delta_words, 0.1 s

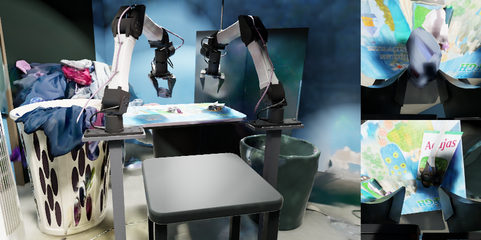R 159 183 1416, -7 96 27, 99 10 -11, 72. L -77 179 1267, -1 97 25, 94 -7 33, 58. Camera 286, 0 24 97, 100 0 0

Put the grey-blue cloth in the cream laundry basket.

R left 37 down 7 near 25 tipnear 1 ccw 4 tipright 1 close 10 L left 41 up 15 away 6 tipaway 3 tipleft 1 close 41
